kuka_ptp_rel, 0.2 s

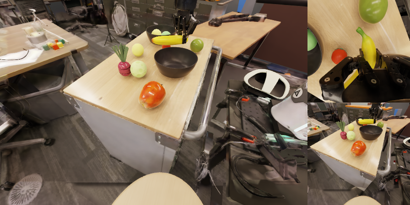R joints -7 2 -7 -130 1 131 -68, 499 -127 78, -2 1 -100, -79 61 2, 31. Camera 378 466 310, 27 -61 -75, -92 -40 -1

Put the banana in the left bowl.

PTP_REL {A1 2.02, A2 -1.70, A3 2.39, A4 4.46, A5 -2.89, A6 -12.05, A7 10.11}
GRIP(0.0)
